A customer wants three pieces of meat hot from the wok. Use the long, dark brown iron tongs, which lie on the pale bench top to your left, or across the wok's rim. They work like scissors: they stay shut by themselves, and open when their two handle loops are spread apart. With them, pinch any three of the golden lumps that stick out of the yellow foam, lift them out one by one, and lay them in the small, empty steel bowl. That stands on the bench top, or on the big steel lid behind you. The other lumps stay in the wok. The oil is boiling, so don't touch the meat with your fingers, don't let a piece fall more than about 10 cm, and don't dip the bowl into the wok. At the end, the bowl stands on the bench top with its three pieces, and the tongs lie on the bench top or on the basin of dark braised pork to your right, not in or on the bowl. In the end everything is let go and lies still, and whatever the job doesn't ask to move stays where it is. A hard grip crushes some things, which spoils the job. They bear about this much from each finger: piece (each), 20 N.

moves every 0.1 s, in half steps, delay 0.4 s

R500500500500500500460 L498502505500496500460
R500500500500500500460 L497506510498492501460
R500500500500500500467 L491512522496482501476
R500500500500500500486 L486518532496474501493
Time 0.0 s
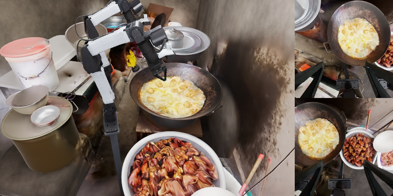C539 R519625448546588510520501402098 L491626563546589509523498403098

R498502505500496500494 L480524547494462502500
R496506512500494500500 L474526553494456500500
R490514527499484498500 L468526560494450500500
R485518541499476496500 L463526559494448500500
R476520561498464494500 L460526556494446500500
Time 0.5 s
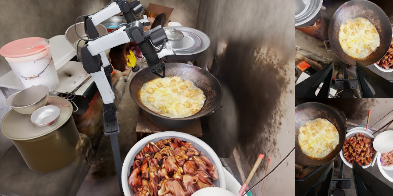C539 R519625448546588510520501402046 L490629566544590510531495405053

R470522572500456494500 L460526556494446500500
R465528576500450494500 L457526555494446500500
R461530577500448494500 L455526554493446498500
R473518556502462493500 L466516537497460499500
R470518555502460493500 L466516535497460499500
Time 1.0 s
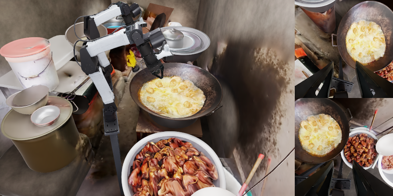C539 R516630454544589514532500405046 L485636577537591517559491420053

R463522559502456493500 L463518540497456497500
R451530567502448495500 L450524547495450498500
R447530569502446493500 L449528547493448498500
R444532566502446493500 L445526544495446498500
R441532562502446493500 L445528544495446498500
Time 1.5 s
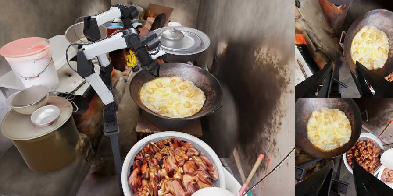C539 R510637466540588525556498417046 L478641585531593522579488440053

R439532557502446493500 L442530541493446498500
R438532555504444494500 L442528539493446498500
R437532551504444494500 L441530537493446498500
R434532548504444494500 L441534537493446498500
R431532545504444494500 L438536536491446499500
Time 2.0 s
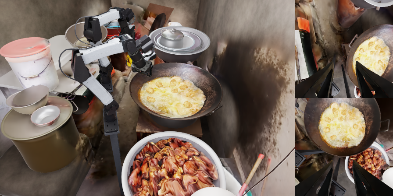C539 R499645478531588536580496441046 L468648594523594526594485471053

R430532541504444494500 L437538532491446499500
R430532537504444494500 L436538530491446499500
R429532533506444494500 L435536526491446499500
R429532527507444496500 L434536525491446499500
R427532523507444496500 L434538523491446499500
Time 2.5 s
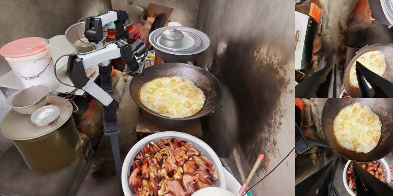C539 R487652486520587545595494468046 L458653601517595528598482502053

R427532521507444496500 L432538519490446497500
R426532519507444496500 L432538517490446497500
R427532515508444497500 L431538513492446496500
R427534510508444497500 L432538511492446496500
R428532506508444497500 L430538507492446496500
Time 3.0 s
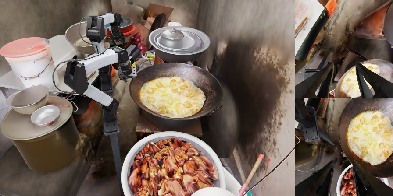C539 R473661491506587549600492502046 L446660606509596526591481536053

R429534501508444497500 L430538507492446496500
R430530499508444497500 L429538503492448494500
R431528496509444497500 L430538501492448494500
R432520498510444499500 L431538496492448494500
R432514498510444499500 L435540495491448492500
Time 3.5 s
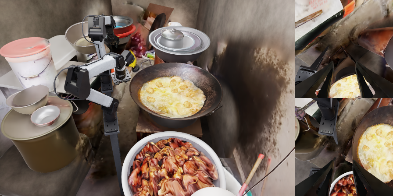C539 R458669493489586550591489539046 L431667609503597523570481569053

R434504497508444499500 L435540490493448492500
R434500497509444501500 L435540490493446492500
R435498495509444501500 L438538485494446489500
R434498491507444502500 L438538485494448489500
R434500487505444502500 L440538480494448489500
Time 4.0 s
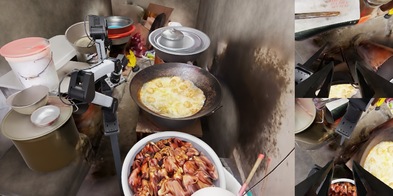C539 R446675491476586545575487565046 L418674610499598519545483588053

R434500487505446502500 L440538480494448489500
R431504490505446502500 L442538478496448489500
R428508493505446502500 L443540475496448489500
R424516501506446504500 L446540472495448487500
R420524502506448504500 L445540470495448487500
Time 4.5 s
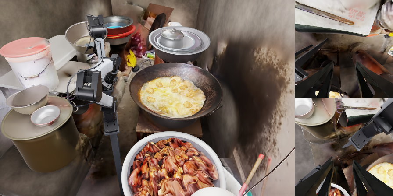C539 R433676489461585536544483588046 L403681607497599515508486599053

R417532499503448503500 L447538469497448486500
R415534493501450502500 L448538467497448486500
R440524491499466503500 L469528477499464490500
R443524488499466503500 L470528474499464490500
R433524489503462503500 L465530472501460489500
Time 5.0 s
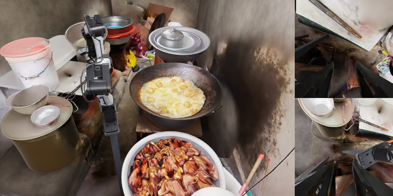C539 R419679490451584523509479597046 L390688602498599512473488596053

R443520488501468504500 L470526474499466490500
R439520483501466504500 L471528472499466490500
R430520482504462505500 L469530471501462489500
R439518483501466504500 L473528471499466490500
R438516479501466504500 L474530469499466490500
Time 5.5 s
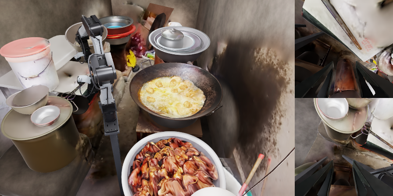C539 R406686489448585509483479596046 L381693596500599511448491585053

R426512481504462507500 L472530467501462489500
R432506485504466507500 L474526469501466489500
R428504482504466507500 L476528466501466489500
R421506479505462509500 L474530467501464489500
R427504478505466509500 L478528467501466489500
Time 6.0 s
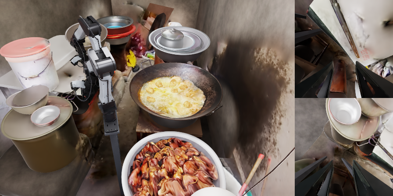C539 R395693485448585497462480590046 L374698591502599511430493571053

R429506472503466509500 L481534469501468489500
R423506465506462511500 L481538470501468491500
R426506468503464509500 L486538471501472491500
R428508463503464508500 L493546475501476491500
R430506463503466509500 L496550482502482493500
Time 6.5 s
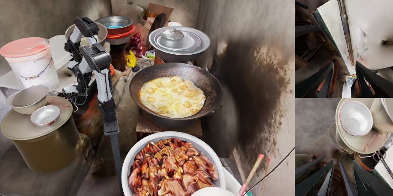C539 R384697480450586487444480580046 L368702585503599511417497555053

R432504462503468509500 L500550483501486491500
R450500473501476510500 L504536486499490492500
R454498478501480510500 L503532490500492494500
R457496479501482508500 L502532495501494496500
R456496477499482509500 L506536492501494496500
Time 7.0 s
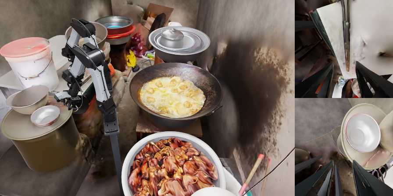C539 R372702471454586477427478564046 L364710581503599513409498541053

R460496482499484509500 L508532491500496494500
R465494484499486509500 L508526491500496494500
R468492486499488509500 L506520494
R466492486499488509500 L504520494
R466492486499488509500 L506522494
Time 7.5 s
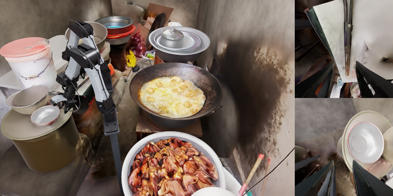C539 R367705466456586473420477556046 L364716580504599513408499538053

R465494484499488509500 L506524494
R470492487499490509500 L508520493
R474490492499492509500 L506514494
R477488495499492509500 L506510494
R477488495499494509500 L504508494
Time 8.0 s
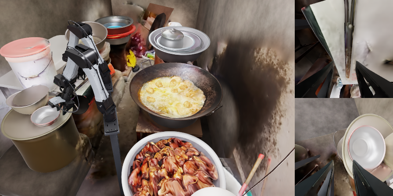C539 R365706464457586471418477552046 L364719580504599513408499538053

R477488495499494509500 L504508494
R477488495498494507500 L504508494
R482492496498496505500 L504506494
R490496497 L503504497
R499500496
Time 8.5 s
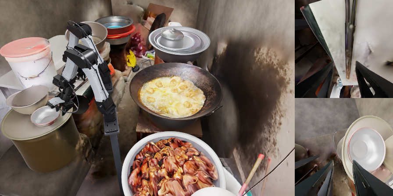C539 R364706463457585470417476550046 L364721580505599512407500538053

hold
hold
hold
hold
R494508500 L496506499
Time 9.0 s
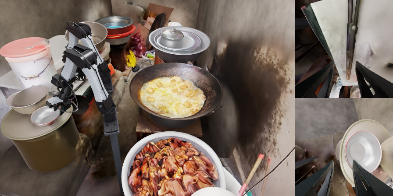C539 R361705463456584468416474548046 L365722579506599513407501537053

R489516498 L490510501
R477534495 L478524503500498500500
R468548494 L465530508501496502500
R470554493 L458532514
R478552493499506496500 L459524516502498506500
R487536498501506496500 L467516515502498506500
R492532501500506494500 L473512514502498506500
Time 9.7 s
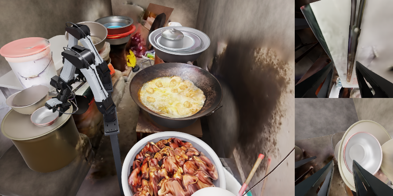C539 R358708462455583468416472546046 L365725578508599512407503536053

R492528503501506496500 L477512514502500506500
R494528502501508496500 L477512514502500506500
R499522503501508496500 L479506513
R501516504502508495500 L480504515502500506500
R501514504502506495500 L480506515502500506500
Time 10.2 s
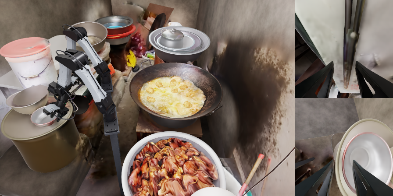C539 R354717460455583467415472545046 L362732579508599512406504534053

R501516504502506495500 L480510515
R504514505501506496500 L482508515
R502510506501506496500 L482510517
R503506508501506496500 L484514516
R503506508501506496500 L484514516
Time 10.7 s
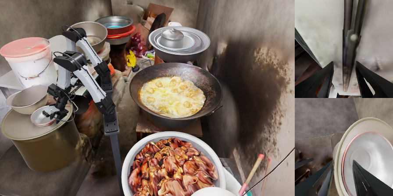C539 R352720459455583467415472545046 L361735579508599512406503533052

R503504508501506496500 L484512516
R504506507501506496500 L484512516
R504504505501506496500 L484512514
R504504505501504497500 L484512514
R503502503 L484512516
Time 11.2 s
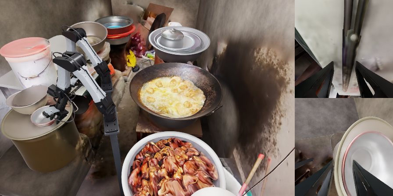C539 R352721459455583467415472545046 L361735579508599512406503533052

L484512516502504506500
L484512516
L484512514
R502500499500500500460 L484512514501504504460
R502502499500500500460 L484510516501504504460
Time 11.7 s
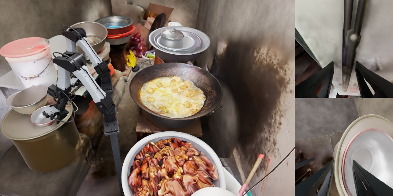C539 R352722460455584468416473547046 L361735579508599512406503533052

R502500499500500500477 L499506511499504498470
R502502499499500498495 L505498509499504498476
L504494507499504498475
L504492507499502498475
L503480508
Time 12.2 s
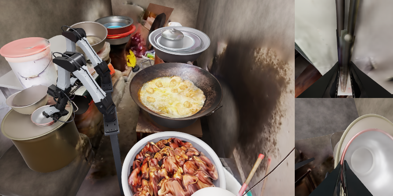C539 R352722460455584469416473547005 L358735580504599513406499533026

L503468508
R504496499 L503444508
R504492499 L494420513
R515478499 L477394525508504512490
R527466497 L469380532510506516490
R527468497 L469404532510506516490
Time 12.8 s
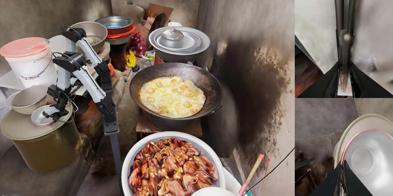C539 R352722460455584469416473547005 L361735579508599511406504532026

R534456505502500506496 L472408541510510518490
R546446516503502509496 L475400551510514518490
R540444518504502511496 L478402552510514518490
R543450526504502511496 L474398566514518523490
R550456534504502511496 L480396572514522523490
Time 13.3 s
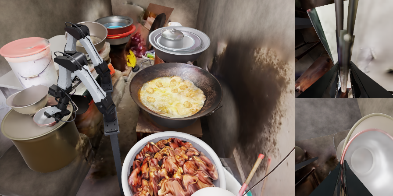C539 R357721458459585467415477548005 L363722578511599510406508532026

R559460537503504509496 L492394575513526521490
R547466545504506511496 L494392580517528524490
R533470552503508514496 L494390582517530524490
R529474560502510512496 L499388583517532524490
R517476538502504512496 L489408567516524522490
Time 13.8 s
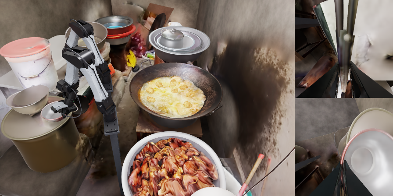C539 R368715464457586471419478554005 L366710584511599509409506541026

R504476543504506511496 L491406566516524522490
R494476555505512513496 L498400568515526520490
R489478573505518513496 L504388579517530524490
R484478558504512511496 L495400572519526523490
R477484563501516510496 L496398569519526523490
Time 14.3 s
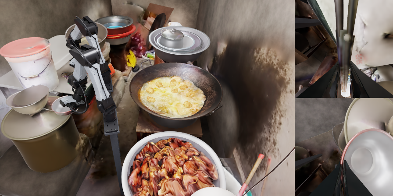C539 R377713475455586477426478563005 L370699594508599511416501555026

R472488571501520508496 L504396568516528522490
R467488588501528508496 L507386576519530523490
R473486569503522508496 L502398569520526521490
R472486571504524507496 L504396566520524521490
R470488580504526507496 L510392566517526519490
